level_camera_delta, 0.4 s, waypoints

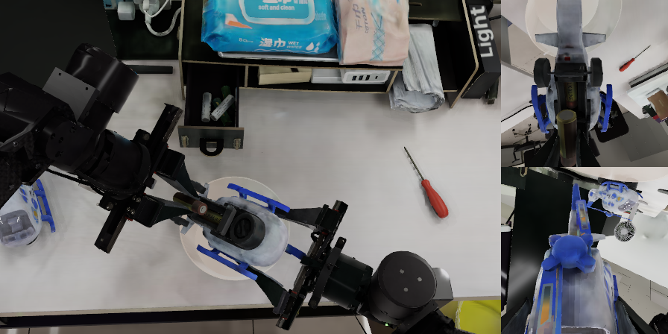R 41 681 248, -88 5 46, -43 29 -85, 68. L -43 613 265, 63 78 -3, 43 -32 85, 14. Camera 849, 4 89 45, 100 -5 0

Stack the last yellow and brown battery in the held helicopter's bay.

R500494500503500501461 L499495499501500499486
